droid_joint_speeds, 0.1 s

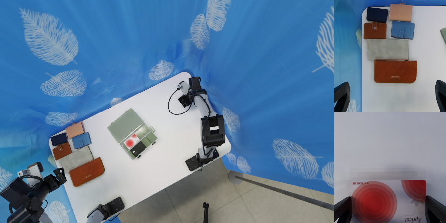R joints -19 106 66 -33 -12 -32, 378 -403 42, 34 10 -94, 26 -97 -1, 84. L joints 13 76 99 -85 6 11, 268 356 321, 48 0 -88, 1 -100 0, 98. Camera 106 -144 1192, 20 -9 -97, -46 -89 -1

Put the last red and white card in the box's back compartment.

[0.56, -0.42, 0.39, -0.97, 0.30, 0.54, 0.18, 0.00, 0.00, 0.00, 0.00, 0.00, 0.00, 0.00]
